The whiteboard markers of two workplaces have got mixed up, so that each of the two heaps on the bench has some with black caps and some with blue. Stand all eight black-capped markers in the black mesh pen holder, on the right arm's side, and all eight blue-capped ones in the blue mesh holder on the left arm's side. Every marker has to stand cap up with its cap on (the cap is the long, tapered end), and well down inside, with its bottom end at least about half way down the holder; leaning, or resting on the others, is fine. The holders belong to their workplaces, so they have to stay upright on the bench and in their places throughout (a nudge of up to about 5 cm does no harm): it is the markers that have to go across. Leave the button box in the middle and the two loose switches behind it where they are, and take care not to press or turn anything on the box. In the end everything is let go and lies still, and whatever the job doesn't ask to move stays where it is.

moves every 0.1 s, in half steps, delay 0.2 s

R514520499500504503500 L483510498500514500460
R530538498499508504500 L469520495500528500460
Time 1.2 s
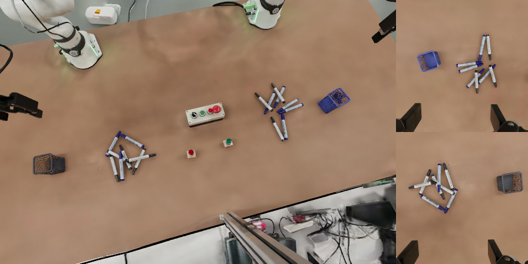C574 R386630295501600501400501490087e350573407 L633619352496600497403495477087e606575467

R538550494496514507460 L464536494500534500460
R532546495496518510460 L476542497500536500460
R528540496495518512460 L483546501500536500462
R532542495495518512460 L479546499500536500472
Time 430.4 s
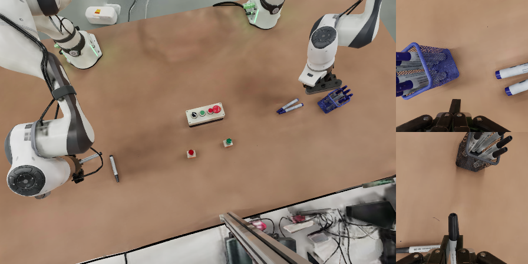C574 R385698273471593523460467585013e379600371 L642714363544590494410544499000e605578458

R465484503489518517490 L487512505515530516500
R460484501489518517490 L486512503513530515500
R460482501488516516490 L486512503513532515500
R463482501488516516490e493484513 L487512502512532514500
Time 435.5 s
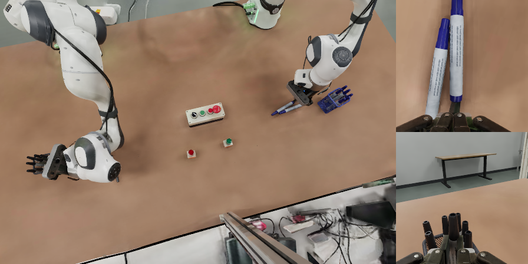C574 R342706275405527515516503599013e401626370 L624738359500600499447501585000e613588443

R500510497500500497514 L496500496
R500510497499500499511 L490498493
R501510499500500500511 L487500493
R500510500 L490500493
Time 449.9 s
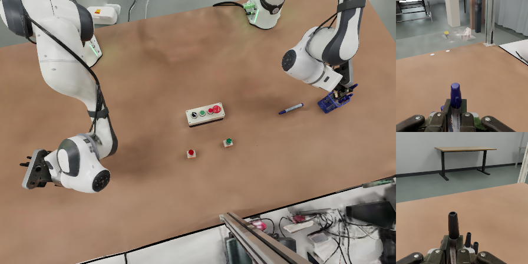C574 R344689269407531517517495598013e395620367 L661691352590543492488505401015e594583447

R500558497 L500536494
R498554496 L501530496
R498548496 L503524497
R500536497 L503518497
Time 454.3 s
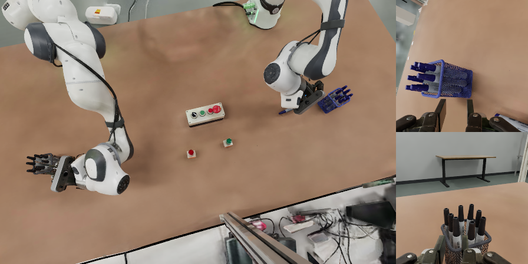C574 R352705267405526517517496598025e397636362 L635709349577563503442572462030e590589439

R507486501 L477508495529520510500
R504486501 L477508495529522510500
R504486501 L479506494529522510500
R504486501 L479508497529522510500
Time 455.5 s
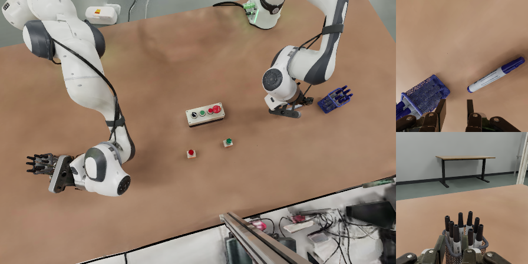C574 R355698266405527518517495598025e397635363 L620715346563577511427554543030e592592436

R501484501 L476508494523526513500
R501484501 L477508495523528513500
R503484503 L480508495523526513500
R504486501 L481510494523526513500
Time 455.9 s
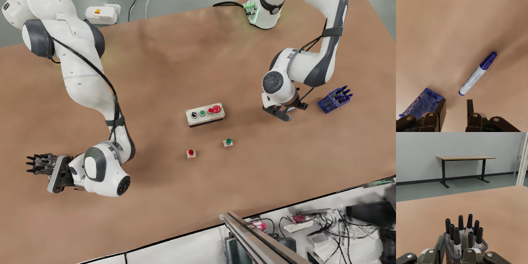C574 R355696266405527518517495598025e397634363 L615717345558580514434537565030e593594434

R504486501 L477510492522526515500
R501488501 L488504495512514508500
R500490503 L491504497510514507500
R501490501 L489506498513518509500
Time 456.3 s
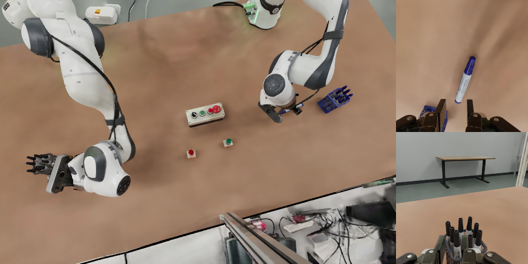C574 R356694266405527518517495598025e397633363 L610719344553583516445519581030e594595433

R501488501 L486508495513516509500
R501490501 L496502496506508505500
R500492503 L494504497507510504500
R501494501 L490506499510516507500
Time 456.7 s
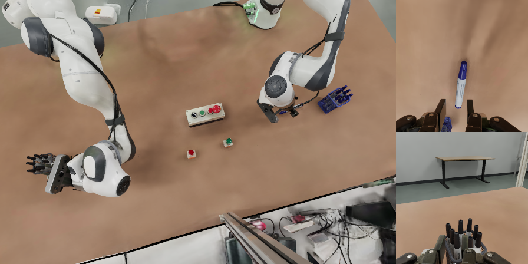C574 R356693266405527518517495598025e397633363 L608720344550585518453509588030e595596432

R501494501 L490510496510516510500
R501494501 L494508497507512507500
R500494503 L498502496503506503500
R500496503
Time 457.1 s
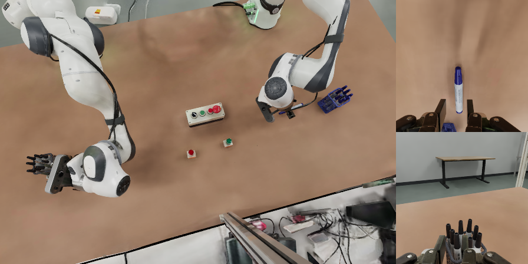C574 R356692266405527518517495598025e397633363 L606721344547586519462501593030e596597431

hold
hold
hold
hold
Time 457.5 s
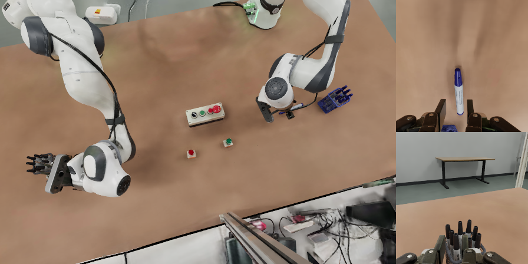C574 R357692266405526518517495598025e397633363 L606721343547586519464500593030e596597430

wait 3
L514526505
L524546509
L522546509
L514532505
L510518504
L513526507
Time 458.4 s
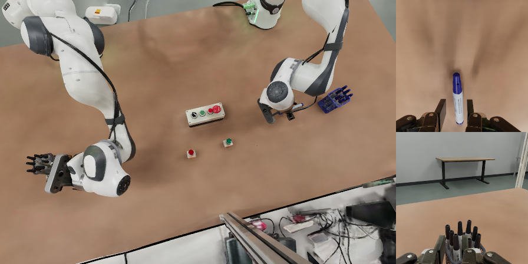C574 R357692266405526518517495598025e397632363 L610729345547586519463499593030e597599428

L513526504
L509516503
L504508501
L506510503
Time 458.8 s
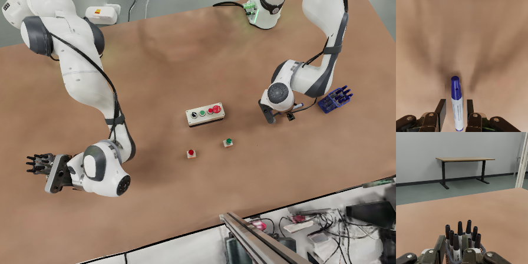C574 R357692266405526518517495598025e397632363 L612734346547586519463499593030e598600427

L506514503
L506516503
L504510501
L503506500500498500470
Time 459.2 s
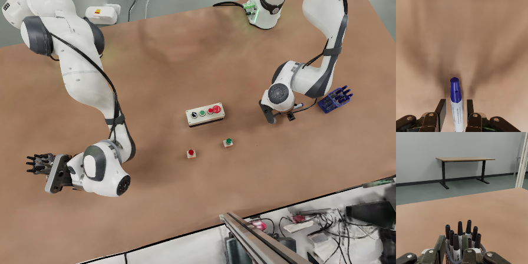C574 R357692266405526518517495598025e397632363 L614736347547586519464499593030e599601427

L503504500500498500470
L500502500500500500473
L499500501499500501482
L499500501499500501485
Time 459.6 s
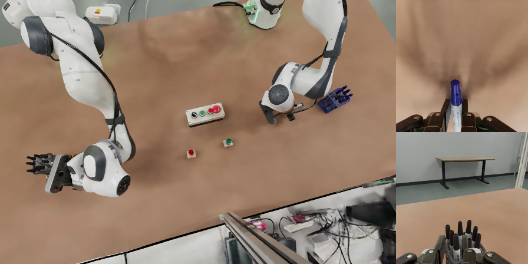C574 R357692266405526518517495598025e397632363 L614737347547586519463500593016e599602426

L499500501500500500485
L499500501500500500485
hold
hold
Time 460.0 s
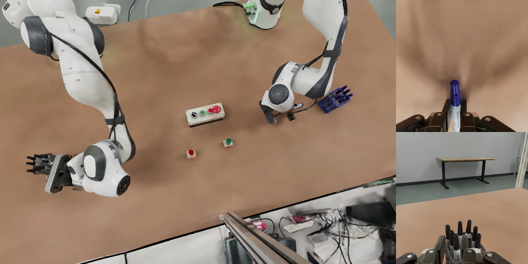C574 R357692266405526518517495598025e397632363 L614737347547586519463500593015e599601427

hold
L501464501497494500490
L501426501493490499490
L509424505487480493490
L512454508483472492490
L513490509480470492490
L514484505479470494490
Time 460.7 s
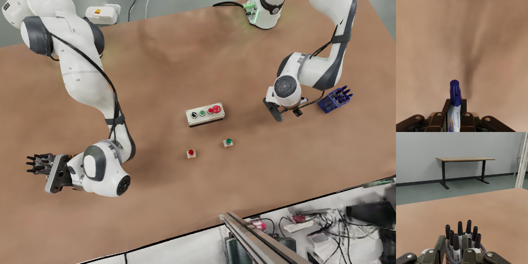C574 R357692266405526518517495598025e397632363 L615725347547586518452508588015e599595432

L516472506480472492490
L513474507480472492490
L513482507480470492490
L516480506479470494490
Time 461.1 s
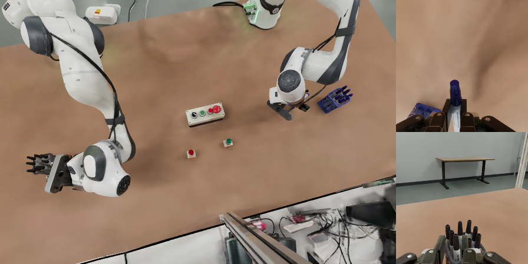C574 R357692266405526518517495598025e397632363 L618721348548586515435523572015e598592436

L517476505479472494490
L516478506479472494490
L514480508479472494490
L516480506479470494490
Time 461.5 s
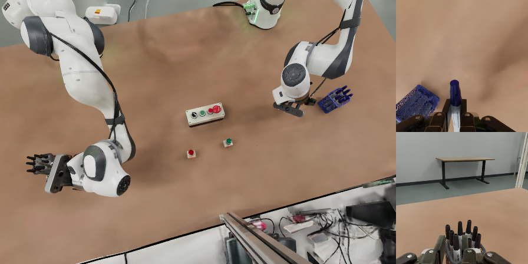C574 R357692266405526518517495598025e397632363 L622716349549586513422537551015e598589439

L517478505479470494490
L517478505479472494490
L516480506479472494490
L517478508479472494490
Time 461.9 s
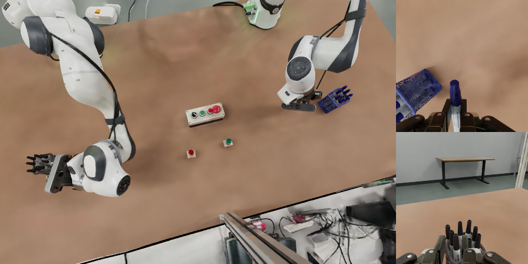C574 R357692266405526518517495598025e397632363 L625712350550586511415546525015e598586443

L517478505479472494490
L517478505477472495490
L517480505477472495490
L519478506477470495490
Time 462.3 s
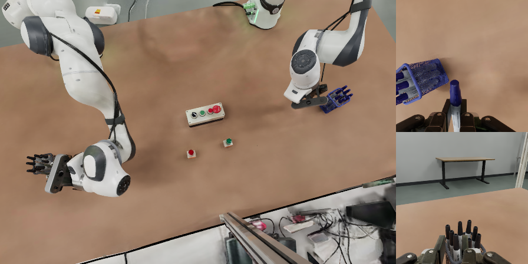C574 R357692266405526518517495598025e397632363 L629708351551585508414552498015e598584447

L519480506479470497490
L516480506479472497490
L519480506477472495490
L517478508477472495490
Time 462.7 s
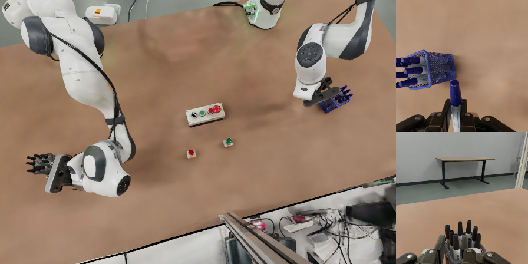C574 R357692266405526518517495598025e397632363 L632704353552585506419551470015e599581450

L517480505477472498490
L519480506477472498490
L519480506477472498490
L516480506479472497490
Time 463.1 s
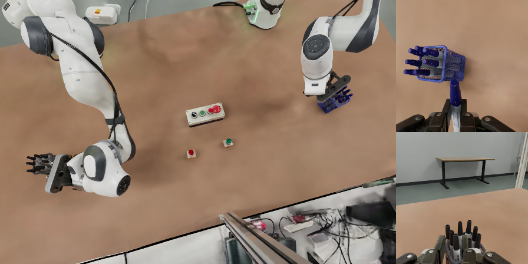C574 R357692266405526518517495598025e397632363 L636699354553585503430545445015e600579455

L517480505477472498490
L520480505476472497490
L520480508476472497490
L520480508477472498490
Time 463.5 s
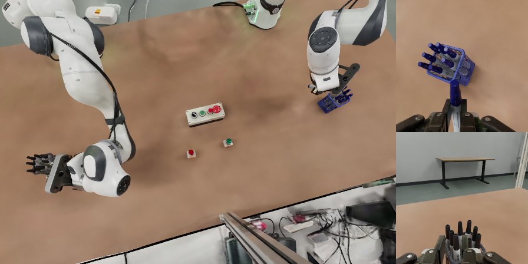C574 R357692266405526518517495598025e397632363 L640695355553585500445535424015e601578458

L520480505479472499490
L520480505477472498490
L520480505476472499490
L519482506476472499490
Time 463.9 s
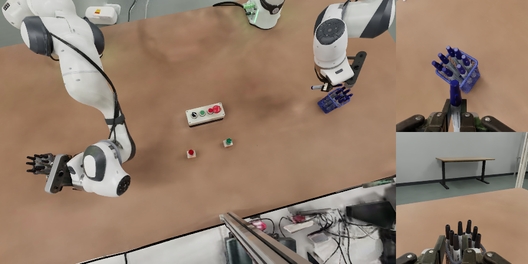C574 R357692266405526518517495598025e397632363 L644691357554584498464521409015e602576462

L520486505482478499490
L516490504487484499490
L511494502487486499490
L513492501487488499490
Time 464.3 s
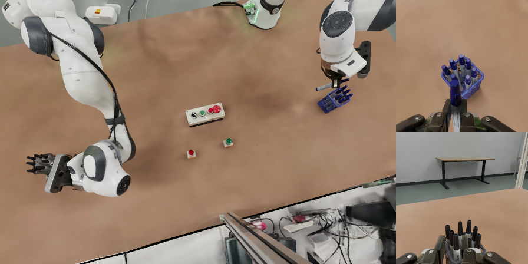C574 R357692266405526518517495598025e397632363 L647688358555583495482506402015e603575466

L508496500493494499490
L503498500
hold
hold
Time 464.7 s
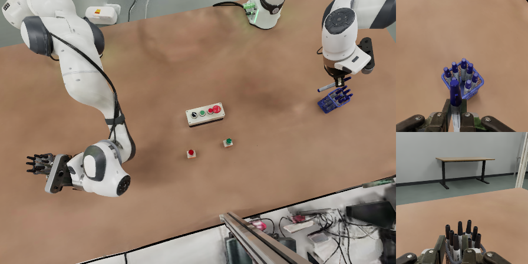C574 R357692266405526518517495598025e397632363 L649687359555583494489499401015e603575467

L513500498499500483490
L521502498497500468490
L521506495496500461490
L521506495496500463490
L530500495494500462490
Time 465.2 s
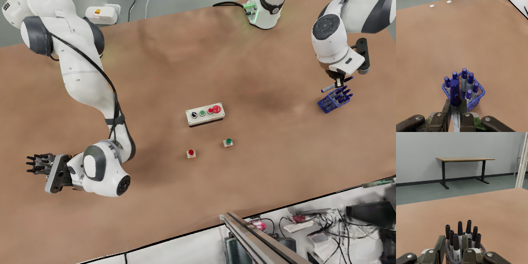C574 R357692266405526518517495598025e397632363 L652687359567574493489500401015e602575464

L527500495494500462490
L521502495494500462490
L521502495496500463490
L514526494498500479490
